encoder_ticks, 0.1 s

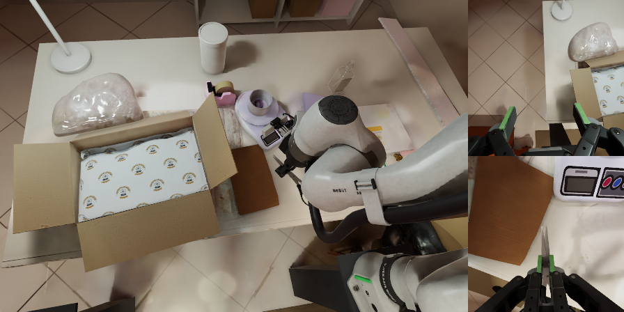R joints 10 -1 22 -157 -1 158 3, 341 -273 84, 3 0 -100, 53 -85 1, 13. L joints 5 -62 6 -159 2 127 10, 352 541 412, 49 1 -87, 1 -100 0, 91. Camera 109 -14 809, 37 -13 -92, -16 -98 8
2163,2038,2296,256,2032,3845,2085,13,2103,1341,2122,235,2074,3488,2162,91

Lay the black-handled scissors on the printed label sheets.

2166,2036,2297,259,2061,3827,2057,0,2103,1341,2122,235,2074,3488,2162,91
